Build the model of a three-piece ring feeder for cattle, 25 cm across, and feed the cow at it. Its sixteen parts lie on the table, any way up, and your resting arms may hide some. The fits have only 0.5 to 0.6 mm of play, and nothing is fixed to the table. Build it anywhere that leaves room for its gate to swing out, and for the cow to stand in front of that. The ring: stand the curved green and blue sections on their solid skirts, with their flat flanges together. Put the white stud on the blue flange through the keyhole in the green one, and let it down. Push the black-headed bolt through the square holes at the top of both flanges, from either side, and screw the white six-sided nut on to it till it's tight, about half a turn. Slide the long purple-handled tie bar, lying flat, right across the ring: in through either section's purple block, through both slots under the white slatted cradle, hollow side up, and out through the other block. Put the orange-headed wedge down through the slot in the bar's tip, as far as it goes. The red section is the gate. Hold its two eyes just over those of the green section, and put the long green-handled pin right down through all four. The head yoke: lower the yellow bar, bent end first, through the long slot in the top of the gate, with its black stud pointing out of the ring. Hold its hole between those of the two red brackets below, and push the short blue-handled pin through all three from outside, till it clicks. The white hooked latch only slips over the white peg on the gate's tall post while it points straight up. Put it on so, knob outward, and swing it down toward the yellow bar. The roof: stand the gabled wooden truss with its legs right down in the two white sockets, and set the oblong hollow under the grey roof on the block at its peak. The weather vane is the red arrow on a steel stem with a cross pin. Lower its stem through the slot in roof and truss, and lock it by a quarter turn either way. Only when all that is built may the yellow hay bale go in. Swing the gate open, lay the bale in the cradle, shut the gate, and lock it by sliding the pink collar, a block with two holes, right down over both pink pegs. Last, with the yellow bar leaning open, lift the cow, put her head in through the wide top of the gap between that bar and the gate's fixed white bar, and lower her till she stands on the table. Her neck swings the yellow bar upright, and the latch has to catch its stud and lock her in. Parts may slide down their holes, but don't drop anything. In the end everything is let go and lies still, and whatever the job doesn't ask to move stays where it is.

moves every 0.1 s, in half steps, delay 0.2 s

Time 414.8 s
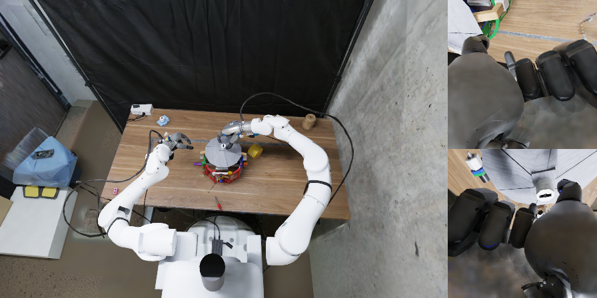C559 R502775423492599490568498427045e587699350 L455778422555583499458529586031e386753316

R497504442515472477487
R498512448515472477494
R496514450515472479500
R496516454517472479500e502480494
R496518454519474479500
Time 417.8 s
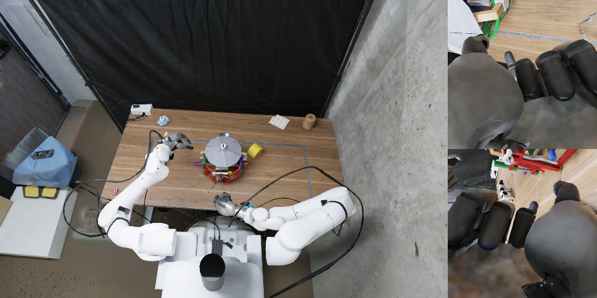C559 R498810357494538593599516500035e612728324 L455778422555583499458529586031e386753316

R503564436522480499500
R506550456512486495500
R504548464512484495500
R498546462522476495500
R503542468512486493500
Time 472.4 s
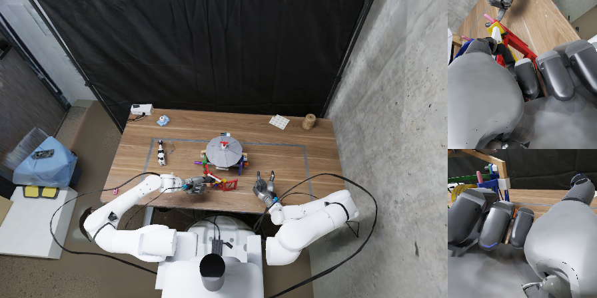C559 R559814398493455589570435473082e614725322 L488803383600500507500600500012e378746306

L526500507498484498500
L522500503498488498500
L522500507498486498500
L522500507498488498500
L520500505500490498500
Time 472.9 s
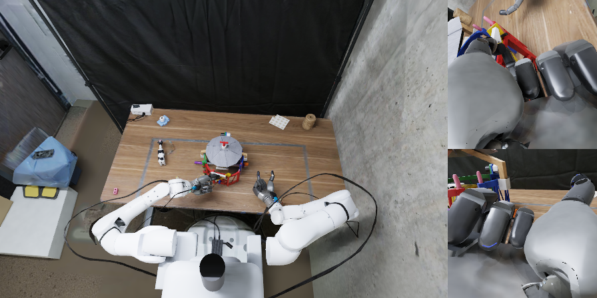C559 R559814398492455589571435473083e614725322 L494803387597500525500600500012e382755304

L518500505500490498500e506504510
L516500503498490498500e505500514
L514500503498492500500
L514500505498492500500
L514500503498494498500
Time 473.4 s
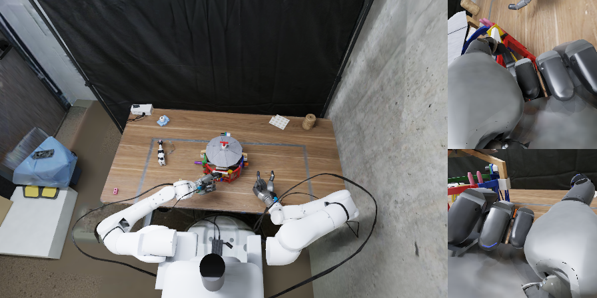C559 R559814398492455589571435473083e614725322 L496803390594499534500600500012e385759305

L512500497
L508500496e496492508
L506502496e494490508
L504502494
L504500496
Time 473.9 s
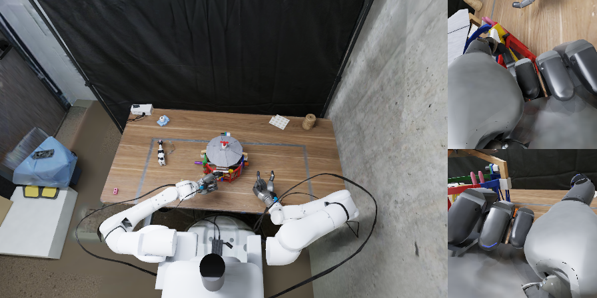C559 R559814398492455589571435473083e614725322 L498803391593499537501600500012e386760306

L504500496
L502500496
hold
hold
hold
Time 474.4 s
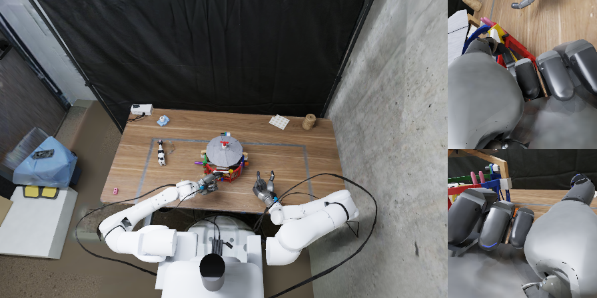C559 R559814398492455589571435473083e614725322 L498803390593499537501600500012e386759306

hold
L502502498
L502504498
L502504498
L500504498
L500504498
L500504498
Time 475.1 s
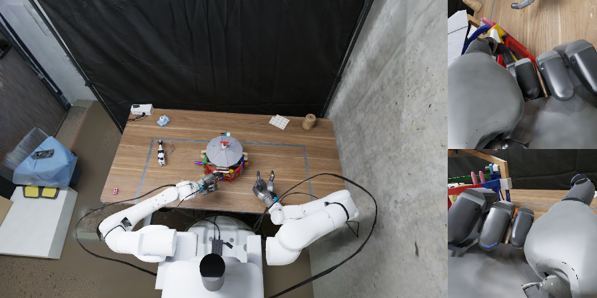C559 R559814398492455589571435473083e614725322 L498803390593499537501600500012e386759306

hold
hold
L500502498500500500524
L500502498500500500524
L500500500500500500512
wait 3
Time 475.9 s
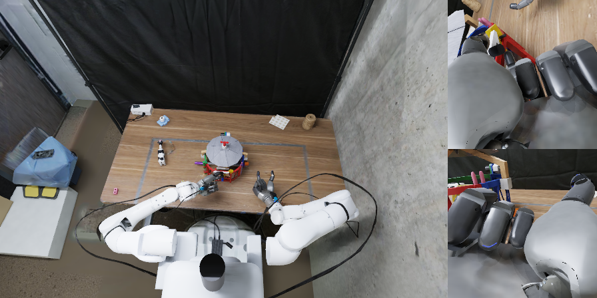C559 R559814398492455589571435473083e614725322 L498803390593499537501600500030e384758305

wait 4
L475500481
L454502462
L461508468
L457520468504506510525
L446524466511512514525
L436532463511512518512
L436538465513514515500
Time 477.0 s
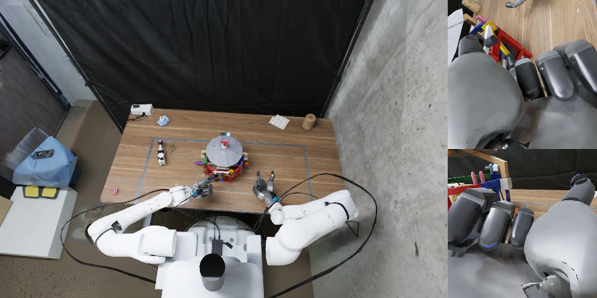C559 R559814398492455589571435473083e614725322 L488804383595500533498600505052e378748300

L435540471515516515500
L435544475511514516500
L431540479510510498500e491460468
L427534483513510481500e494482452
L441538481505504488500
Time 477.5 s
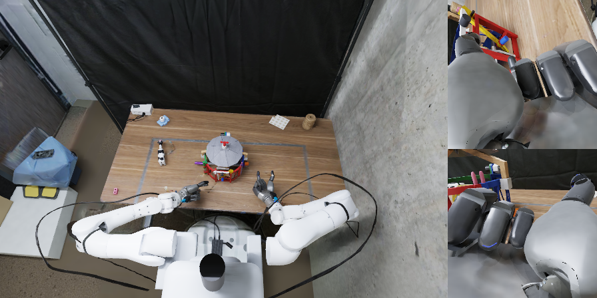C559 R559814398492455589571435473083e614725322 L475809378598503520493598520053e372734295

L441542477503504486500
L443526485511508475500e504538454
L424530493517514485500e506548452
L416532494520516495500
L442520503514510501500
